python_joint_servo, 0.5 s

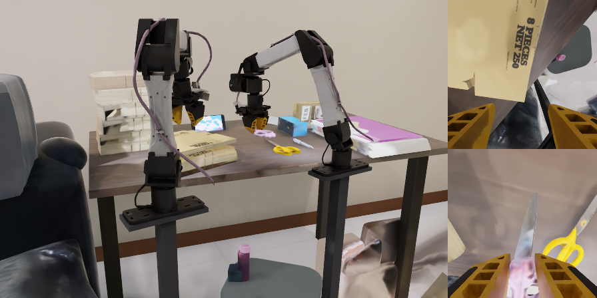R joints 20 109 86 -70 1 17, 322 -190 88, -4 -1 -100, 7 -100 1, 26. L joints -34 88 81 -75 5 31, 236 133 173, 6 -15 -99, -91 -42 0, 58. Camera -859 632 433, 83 -48 -28, -50 -86 -1
right.servo_j([0.357, 1.902, 1.500, -1.216, 0.010, 0.289])
right.gripper.move(0.026)
left.servo_j([-0.596, 1.537, 1.414, -1.314, 0.095, 0.538])
left.gripper.move(0.058)

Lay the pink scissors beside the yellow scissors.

right.servo_j([0.323, 2.018, 1.474, -1.044, 0.011, 0.419])
right.gripper.move(0.000)
